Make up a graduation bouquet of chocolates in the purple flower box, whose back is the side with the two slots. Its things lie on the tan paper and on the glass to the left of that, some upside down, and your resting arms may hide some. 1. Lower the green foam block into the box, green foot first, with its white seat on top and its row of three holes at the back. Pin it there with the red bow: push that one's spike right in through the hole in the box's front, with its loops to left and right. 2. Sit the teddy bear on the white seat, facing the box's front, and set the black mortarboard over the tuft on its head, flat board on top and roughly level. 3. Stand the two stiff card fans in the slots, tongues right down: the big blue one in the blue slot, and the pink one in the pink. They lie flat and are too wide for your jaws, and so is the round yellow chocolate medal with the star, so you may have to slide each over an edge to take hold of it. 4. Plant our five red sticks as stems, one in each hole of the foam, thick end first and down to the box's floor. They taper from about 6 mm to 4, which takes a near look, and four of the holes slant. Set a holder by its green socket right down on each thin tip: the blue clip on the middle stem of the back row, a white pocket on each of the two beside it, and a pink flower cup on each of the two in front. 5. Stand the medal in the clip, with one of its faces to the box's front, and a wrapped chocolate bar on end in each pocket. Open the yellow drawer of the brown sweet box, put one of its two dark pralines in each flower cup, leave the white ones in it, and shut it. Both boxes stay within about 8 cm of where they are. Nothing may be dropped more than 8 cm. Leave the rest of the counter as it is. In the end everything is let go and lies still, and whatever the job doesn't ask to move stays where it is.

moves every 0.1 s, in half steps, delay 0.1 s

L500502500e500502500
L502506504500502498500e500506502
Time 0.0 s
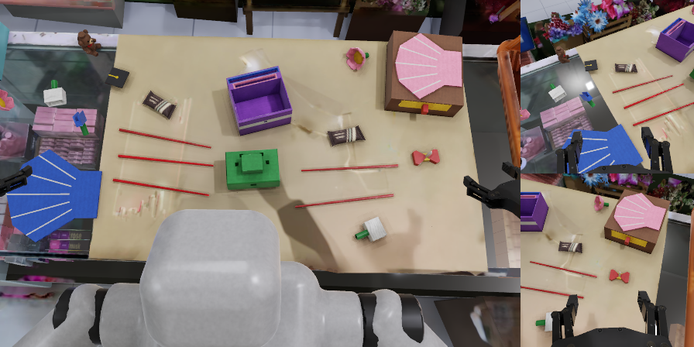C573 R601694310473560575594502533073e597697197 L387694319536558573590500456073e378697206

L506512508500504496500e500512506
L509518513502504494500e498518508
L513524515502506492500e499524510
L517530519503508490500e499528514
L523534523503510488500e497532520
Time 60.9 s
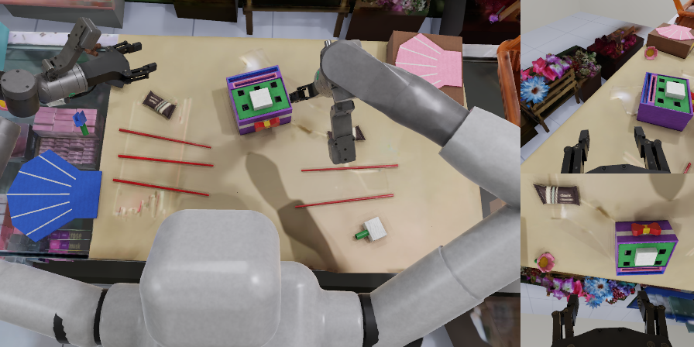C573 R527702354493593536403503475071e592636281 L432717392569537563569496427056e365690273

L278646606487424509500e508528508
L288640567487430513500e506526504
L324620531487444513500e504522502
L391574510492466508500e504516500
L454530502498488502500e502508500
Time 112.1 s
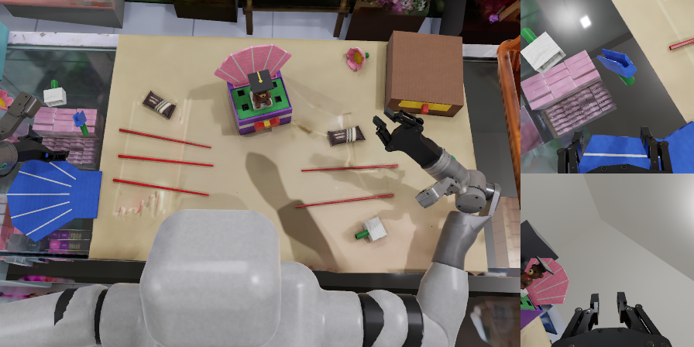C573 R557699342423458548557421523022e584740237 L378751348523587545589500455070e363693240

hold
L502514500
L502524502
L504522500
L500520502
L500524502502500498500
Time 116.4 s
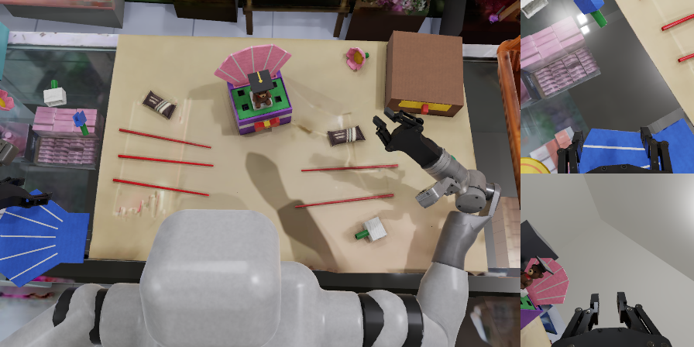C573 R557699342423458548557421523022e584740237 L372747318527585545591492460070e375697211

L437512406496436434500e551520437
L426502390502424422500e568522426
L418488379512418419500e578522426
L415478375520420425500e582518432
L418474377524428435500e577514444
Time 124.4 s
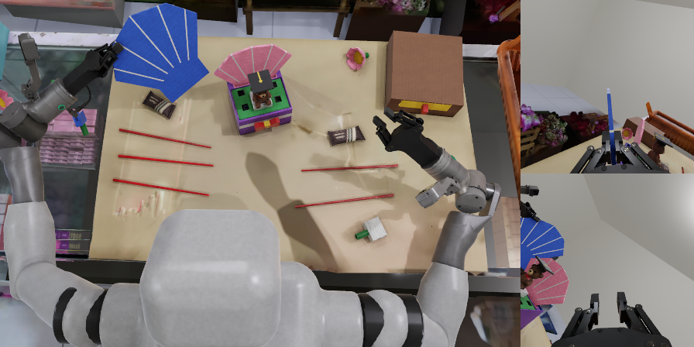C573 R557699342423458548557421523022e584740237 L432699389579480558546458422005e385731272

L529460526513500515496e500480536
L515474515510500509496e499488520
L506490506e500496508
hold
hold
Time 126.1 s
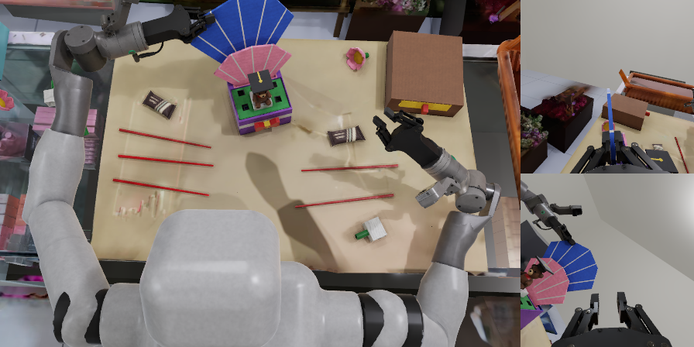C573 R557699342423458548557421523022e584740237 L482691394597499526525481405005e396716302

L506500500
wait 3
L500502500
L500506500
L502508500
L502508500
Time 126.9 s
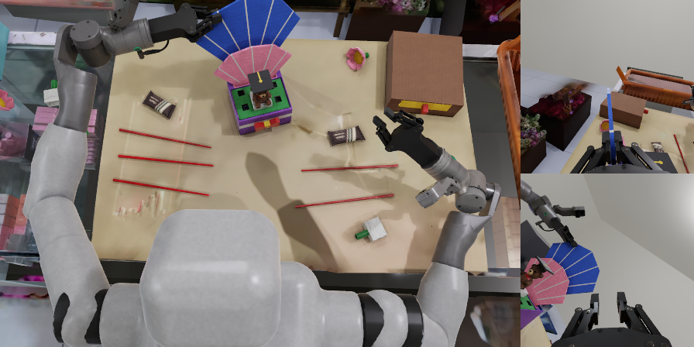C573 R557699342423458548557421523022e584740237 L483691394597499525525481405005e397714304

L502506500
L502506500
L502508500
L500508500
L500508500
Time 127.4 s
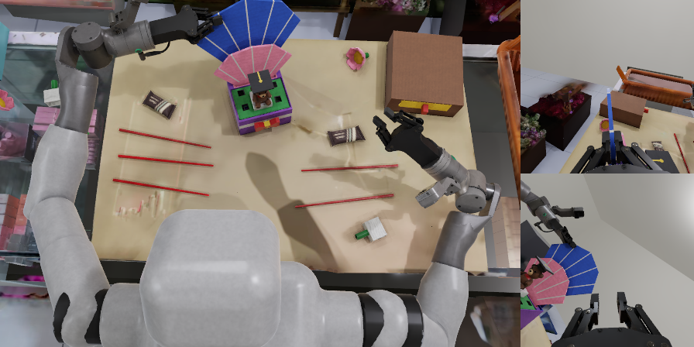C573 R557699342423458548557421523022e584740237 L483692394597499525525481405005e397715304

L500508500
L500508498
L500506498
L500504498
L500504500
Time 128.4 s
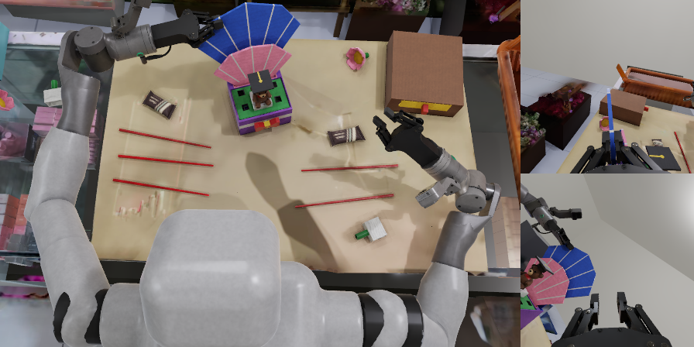C573 R557699342423458548557421523022e584740237 L483695394597499525525481405005e397716303

L500504498
L502506498
L502506498
L500506498
L500506498
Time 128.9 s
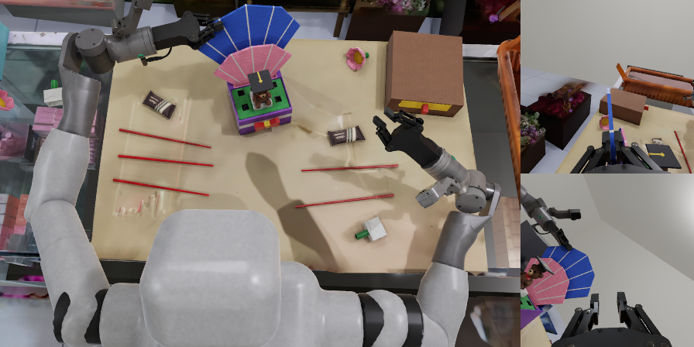C573 R557699342423458548557421523022e584740237 L483696394597499525525481405005e397716302

L500508498
L502506498
hold
hold
hold
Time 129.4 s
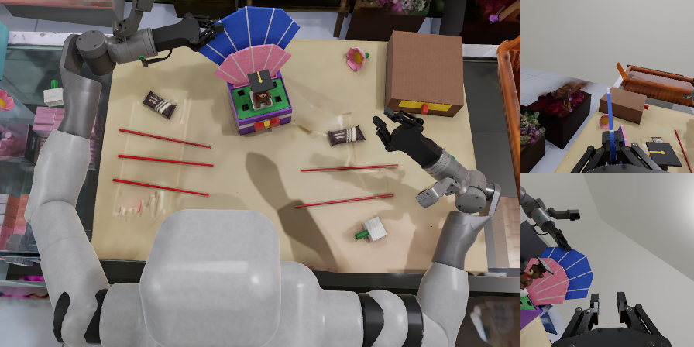C573 R557699342423458548557421523022e584740237 L483697393597499525525481405005e397717302

hold
L500512498
L500524496
L500520496
L500520496
L500522496
L500520496
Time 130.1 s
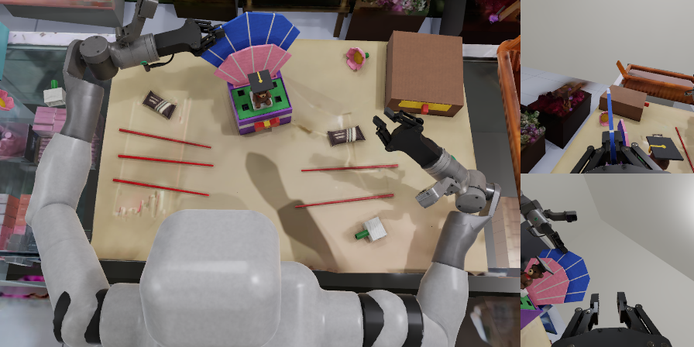C573 R557699342423458548557421523022e584740237 L484702392597499525525481405005e397719301

L500514496
L500514496
L496512498500500500519
L492504498500500500519
L494500500500500500516
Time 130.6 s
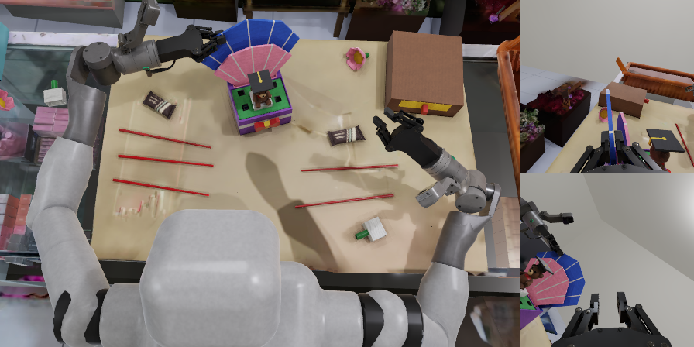C573 R557699342423458548557421523022e584740237 L483705392597500525525481405020e396720299

hold
L488498497
L478498495
L482498497
L486492501
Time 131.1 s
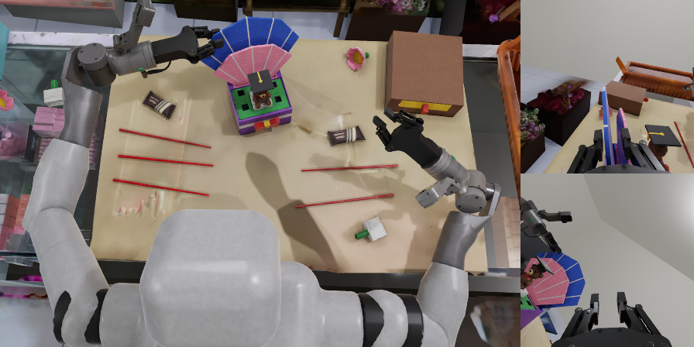C573 R557699342423458548557421523022e584740237 L480705391597500525525481405023e396719299

L486484503
L509464523
L538450540
L537464528
L513486511
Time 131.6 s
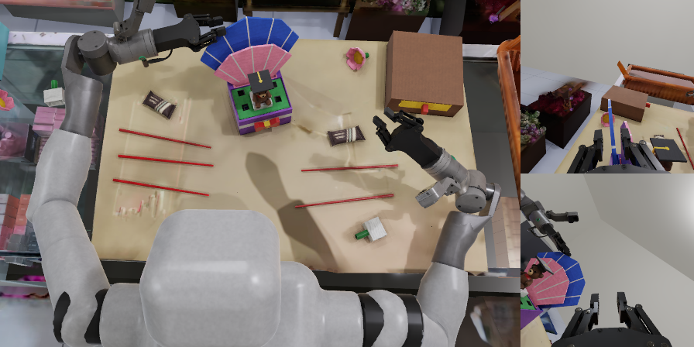C573 R557699342423458548557421523022e584740237 L485698396597499525524481405023e398717303

L498502504
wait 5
R496512500496500500500e500500496
R486534495490496495500e505496490
R482542493490494495500e507494488
R490526495494496498500e506496494
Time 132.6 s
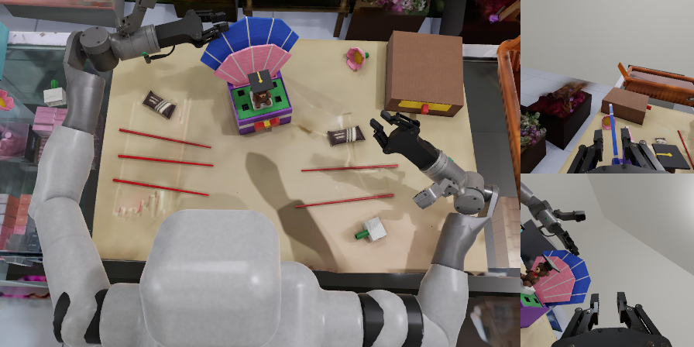C573 R555704341421462548555421527022e584740236 L484698396597499525525481405023e399716304

R498510500
hold
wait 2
L506498496502500502500e498498502
L519488487506504506500e498488506
L540474470509512513500e499474514
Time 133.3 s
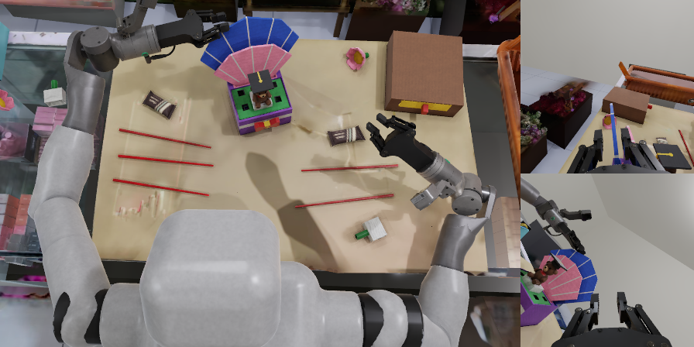C573 R555705341421462548555421528022e585740235 L486698395597501525525483405023e399714305

L558464455513518519500e501460522
L569462440517524525500e499446526
L574466426520526533500e499434528
L573474418524526539500e497424526
L567484409526528543500e497414524
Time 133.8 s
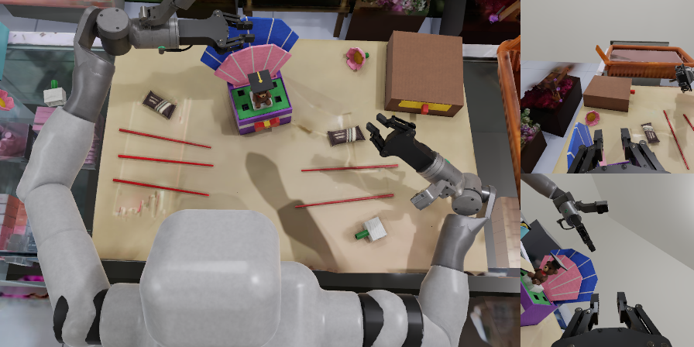C573 R555705341421462548555421528022e585740235 L502691380597523508508500400023e399701310

L553502409525526547500e495406518
L535516412525522551500e493398512
L514532419525518557500e494394502
L490542427525516559500e494392494
L467548440523512557500e493392484
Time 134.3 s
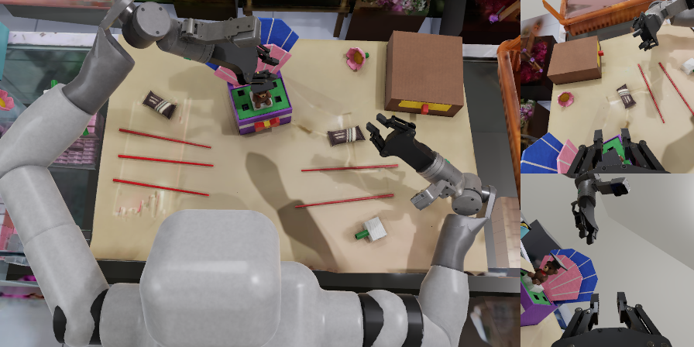C573 R555705341421462548555421528022e585740235 L509697360577564501485519403023e397677312

L442550457521506557500e491396474
L424548468519500557500e492400466
L409542477517496553500e490406459
L399536483515494549500e488414453
L392528488514490545500e489424451
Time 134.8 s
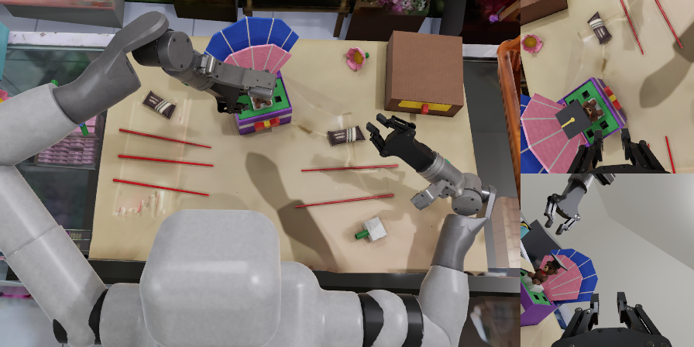C573 R555705341421462548555421528022e585740235 L489709353540591513475525406023e395654304

L394520490512488541500e491434451
L402512491510488535500e490446453
L414506489508488528500e492456458
L428504490505490520500e492466462
L446502491503492514500e496476472
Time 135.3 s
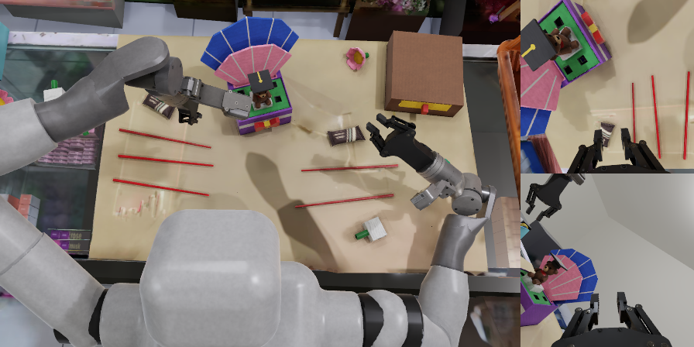C573 R555705341421462548555421528022e585740235 L466712351511596524478526406023e393641294

L468502494502496508500e497486484
L488502495e500494494
L498502496
L500502496
L500502496
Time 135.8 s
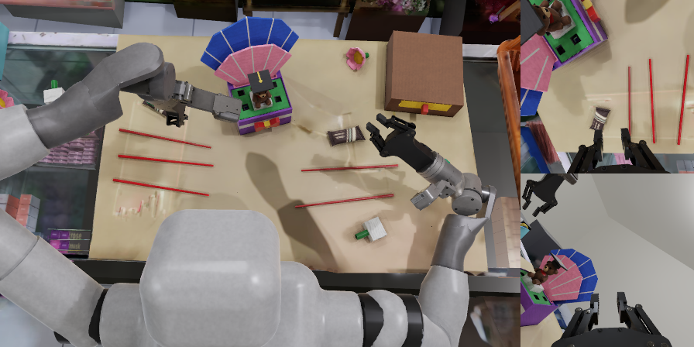C573 R555705341421462548555421528022e585740235 L462713351507597525479526406023e393639291

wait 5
L502512498496500502500
L500524500494500502500
L500532500494500502500
L500532502494498502500e516496509
L502532500492500502500e520492509
L498528504494500504500
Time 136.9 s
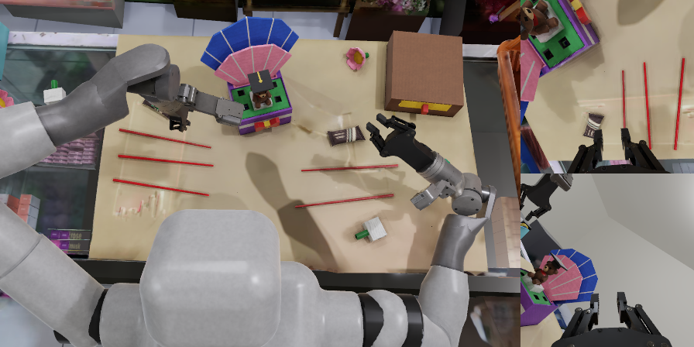C573 R555705341421462548555421528022e585740235 L463719350506598519479520404023e395639293

L498530504494498502500
L500520502
L500520500496500502500
L502524500496500502500
L502532500494500502500
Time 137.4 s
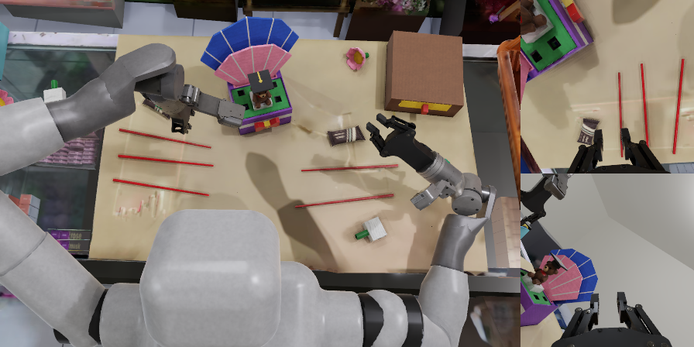C573 R555705341421462548555421528022e585740235 L462725350505599516479516404023e397640296

L502532500494500502500
L502532502494500504500e517502515
L502532500492500504500e519502515
L500532502494500502500
L500520500
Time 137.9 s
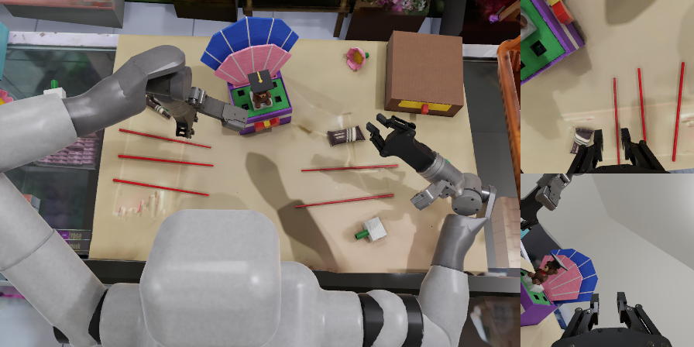C573 R555705341421462548555421528022e585740235 L463733350503599510478510403023e400642300

L500520500496500502500
L500526500494500502500
L500532500492500502500
L500532500494498502500
L500532500494498504500
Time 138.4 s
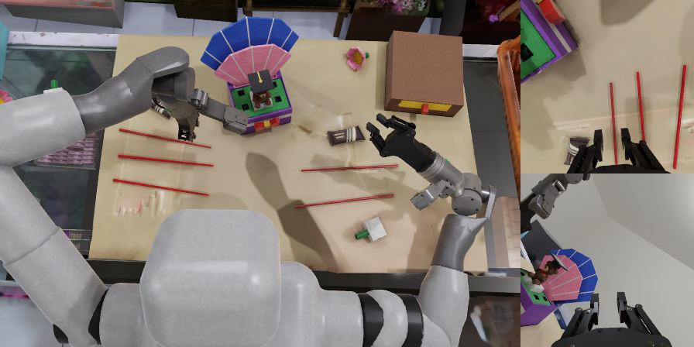C573 R555705341421462548555421528022e585740235 L463739350502600505478506403023e402644303

L500532500494500504500
L502530500492500502500
L500532500
L500532500
L500532500
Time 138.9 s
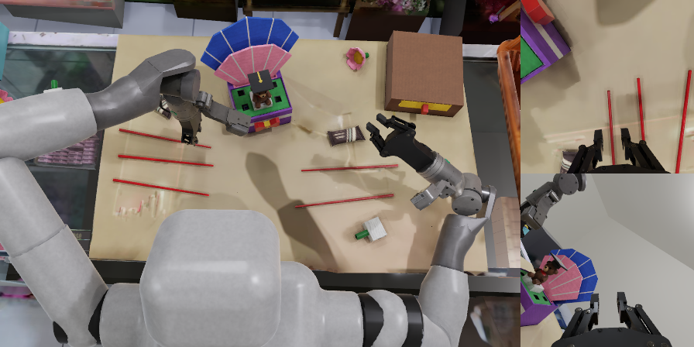C573 R555705341421462548555421528022e585740235 L463746350501600501479501402023e404647307

L500532498
L500532498498500502500
L500526498e499526514
L500526502e495528514
L502528500
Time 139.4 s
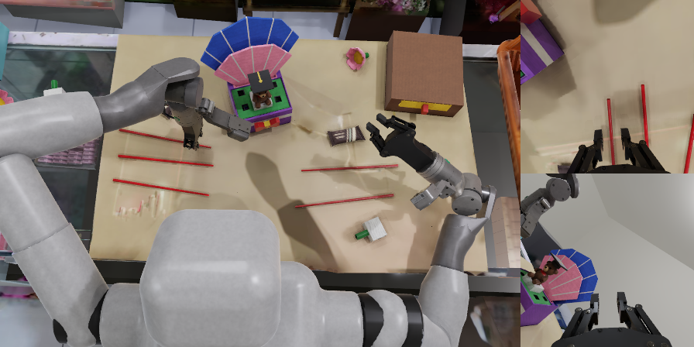C573 R555705341421462548555421528022e585740235 L463753350500600500478500402023e405652309

L502530502
L500526502
L500526500
L500528500
L500522502500500500486
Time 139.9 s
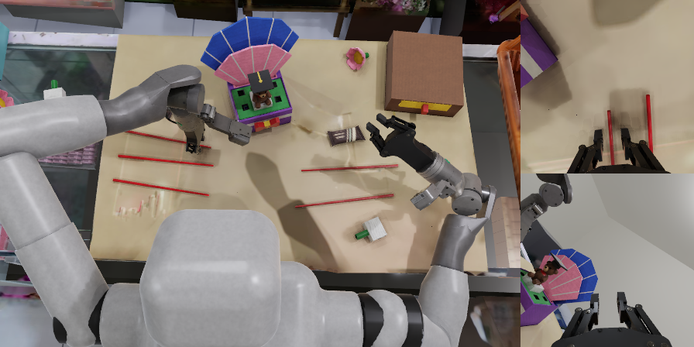C573 R555705341421462548555421528022e585740235 L463760350500600500479500402023e404656311

L498514502500500500486
L498508502500500500482
L498506502500500502490
hold
Le496510502
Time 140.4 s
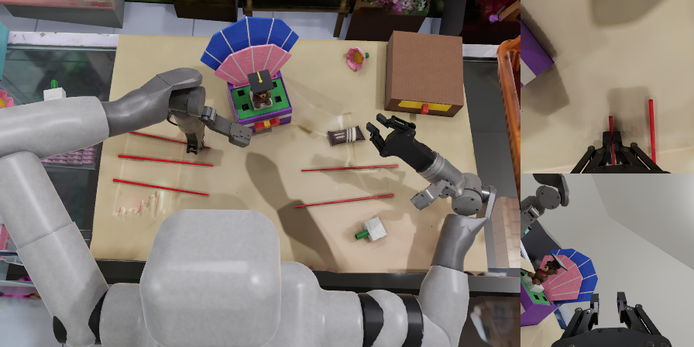C573 R555705341421462548555421528022e585740235 L463761350500600500478500402004e404657311

Le494510502
L500482502
L502462502500498498497
L535440528501496482497
L563432549502492468497
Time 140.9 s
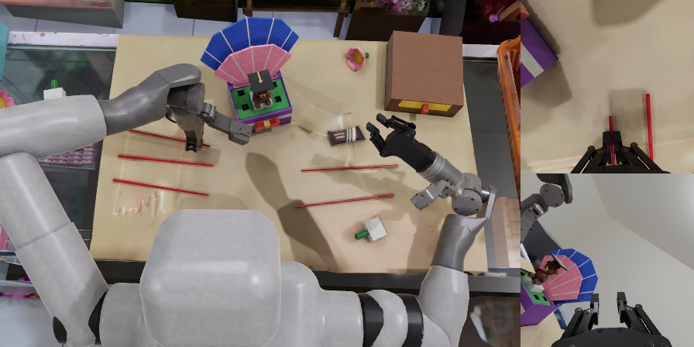C573 R555705341421462548555421528022e585740235 L465755351504600499479500402004e404656311

L544456542503494478497
L515486517500498494497
L502500500
hold
hold
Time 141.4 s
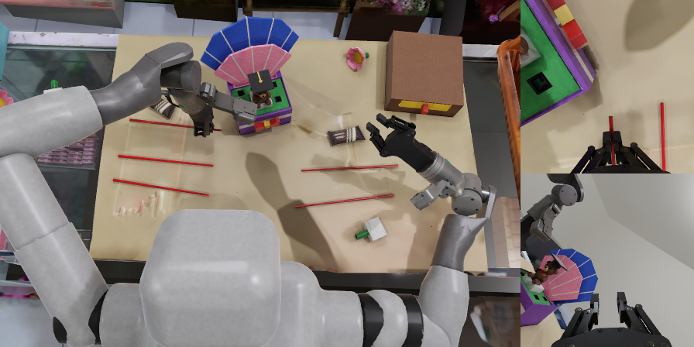C573 R555705341421462548555421529022e585740235 L471749356513599500482502402004e402657310

hold
L512476505499496490497e486502493
L535412514494490464497e459504478
L551322527492486433497e426508458
L536242540497486414497e407512439
L502202534505490408497e406516429
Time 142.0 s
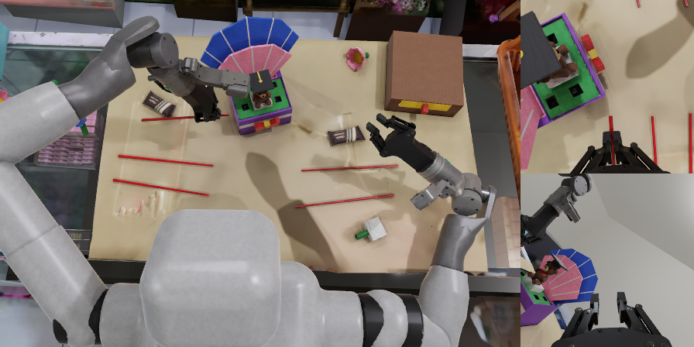C573 R555705341421462548555421529022e585740235 L480718359552586496489501401004e393658304

L467226520512494421497e421518434
L460314508513496447497e448514453
L478420503507498478497e477508479
L494482500
hold
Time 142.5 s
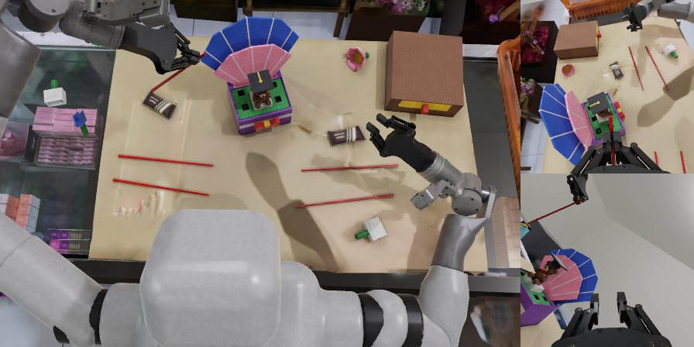C573 R555705341421462548555421529022e585740235 L474679361580559502494511401004e380661294

hold
hold
L510504505500500496497e500506502
L533514514503500486497e501518510
L561524523505500472497e503534518
L582530530502496462497e507548524
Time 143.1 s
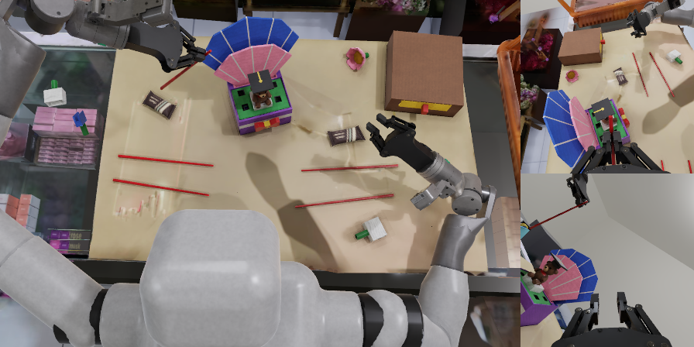C573 R555705341421462548555421529022e585740235 L480681364586550504496515401004e381665296

L590528537498490454497e509560526
L588522541495484446497e509566525
L570518544489478445497e507568520
L548520545484476453497e507562514
L528516540484478461497e506552508
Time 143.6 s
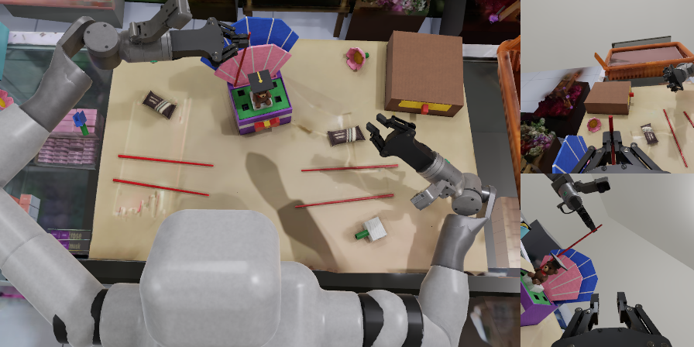C573 R555705341421462548555421529022e585740235 L499684376598508519519507402004e382678301

L513512525487484475497e504532504
L506508508495494490497e500514500
hold
hold
hold
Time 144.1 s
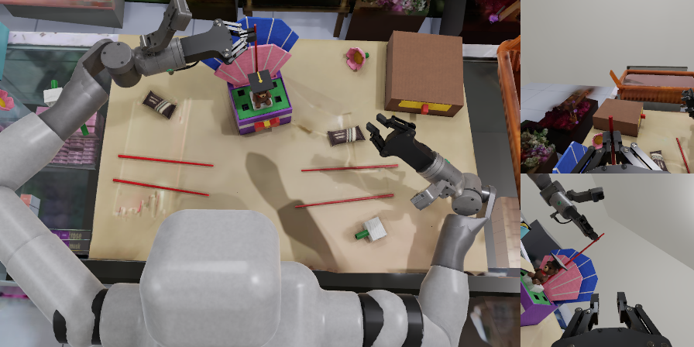C573 R555705341421462548555421529022e585740235 L501685379597499525525500403004e383683302

hold
L500502500
L500504500
L500506500
L502506500
L502506500
L500508500
L500510502
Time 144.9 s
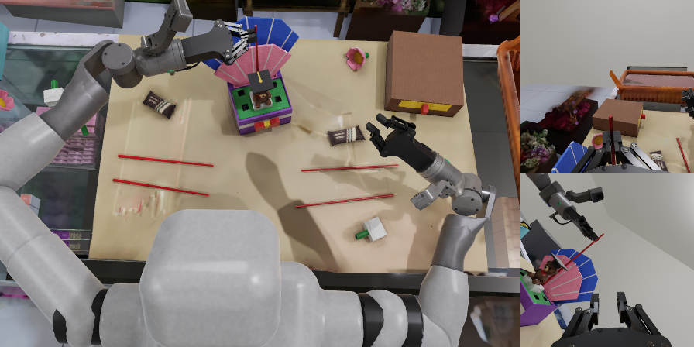C573 R555705341421462548555421529022e585740235 L501686379597499525525500403004e383684302

L500510502
L500508500
L500508500
L500508500
L500510500
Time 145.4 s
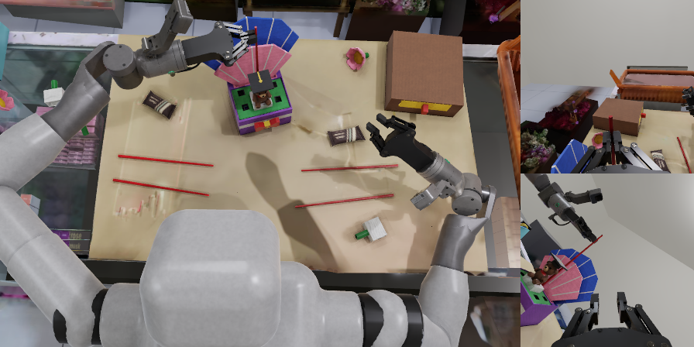C573 R555705341421462548555421529022e585740235 L501688379597499525525500403004e383684302

L500510500
L500510500
L500508500
L500510500
L500510500
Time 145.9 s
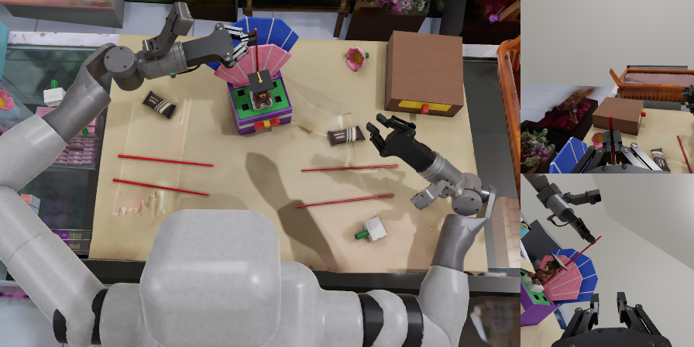C573 R555705341421462548555421529022e585740235 L501689379597498525525500403004e383685302

L500512500
L500512500
L500514500
L500512500
L500508500
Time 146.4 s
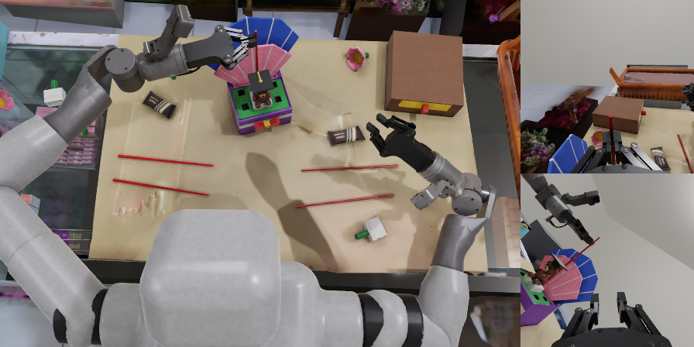C573 R555705341421462548555421529022e585740235 L501690379597499525525500403004e383685302

L500510500
L500508500
L500506500
hold
hold
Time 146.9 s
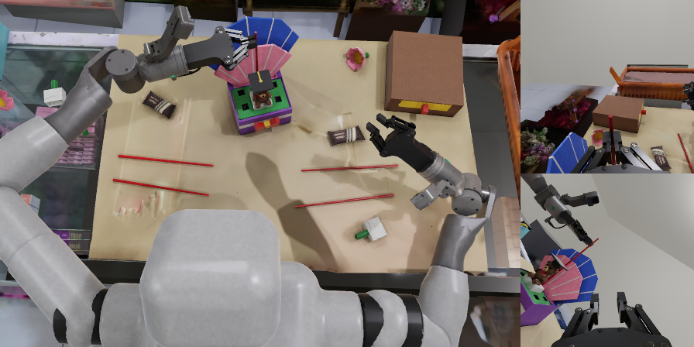C573 R555705341421462548555421529022e585740235 L501692379597499525525500403004e383686302

hold
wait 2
L500512500
L500524500
L500532500
L500530500
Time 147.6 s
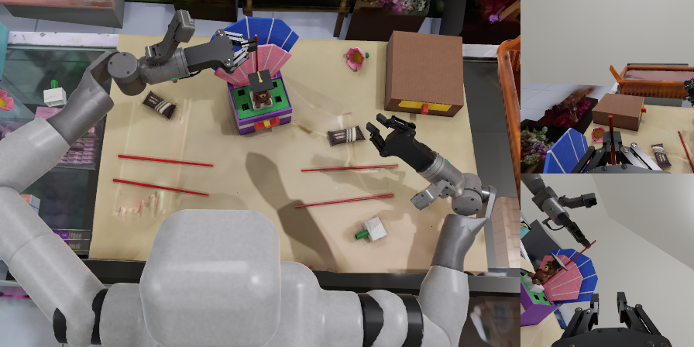C573 R555705341421462548555421529022e585740235 L501695379597499525525500403004e383687302

L500524500
L500524500
L500528500
L500522500
L500520500
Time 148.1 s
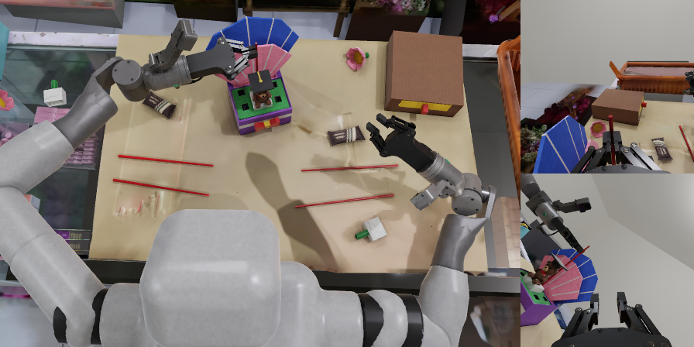C573 R555705341421462548555421529022e585740235 L501702379597499525525499403004e384689302

L500522500
L500526500
L500522500
L496510498500500502517
L492504498500500502517
